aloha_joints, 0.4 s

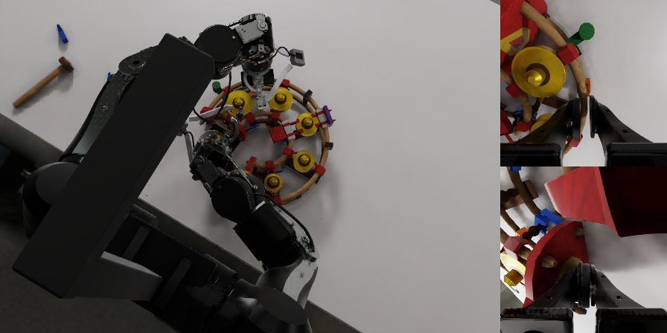R joints 26 -5 -72 76 -4 15 -61, 275 117 38, 47 32 -82, -88 12 -46, 0. L joints -59 -11 68 44 -52 -26 74, 402 105 69, 2 -1 -100, 79 61 1, 10. Camera 38 -107 1193, 18 11 -98, 53 -85 0
[-1.023, -0.197, 1.193, 0.766, -0.910, -0.448, 1.283, 0.11, 0.457, -0.092, -1.254, 1.325, -0.076, 0.261, -1.060, 0.00]

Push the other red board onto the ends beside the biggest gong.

[-1.021, -0.198, 1.193, 0.776, -0.906, -0.439, 1.286, 0.00, 0.411, -0.049, -1.258, 1.566, -0.063, 0.268, -1.244, 0.31]
